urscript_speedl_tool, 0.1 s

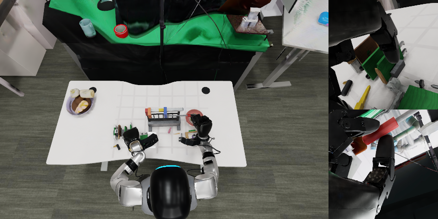R 142 897 377, -48 19 86, 6 -97 25, 12, tips -8 78 125, 2 99 124, -44 50 62. L -180 1015 278, 1 100 -1, 13 -2 -99, 81, tips -19 -38 126, -22 -133 125, -52 -47 58. Camera 1077, -2 91 42, 100 2 0

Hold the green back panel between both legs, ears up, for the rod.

speedl(in_tool([0.000, 0.000, 0.000, 0.00, 0.00, 0.00]), a=5) # right
rq_move(255) # right
set_thumb([0.000, 0.000, 0.000]) # right
set_index([0.000, 0.000, 0.000]) # right
set_middle([0.000, 0.000, 0.000]) # right
speedl(in_tool([-0.003, -0.003, 0.066, -0.02, 0.03, 0.00]), a=5) # left
rq_move(51) # left
set_thumb([0.000, 0.000, 0.000]) # left
set_index([0.000, 0.000, 0.000]) # left
set_middle([0.000, 0.000, 0.000]) # left
